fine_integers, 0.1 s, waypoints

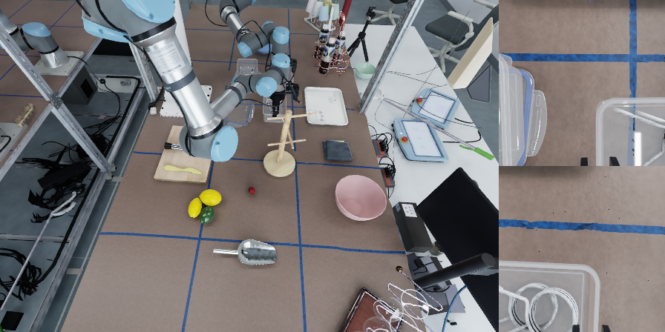R 486 -146 74, 0 5 -100, -1 -100 -5, 23. L 488 43 73, 0 -6 -100, -1 -100 6, 23. Camera 396 -1134 1002, -2 57 -82, 100 5 1
48627,-14611,7350,-30926,115,-17,2309,48785,4341,7270,30854,-159,-52,2287

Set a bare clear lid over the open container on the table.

46703,-15074,9913,-30897,-1227,-89,2510,46861,4385,9863,30834,-1176,-79,2556
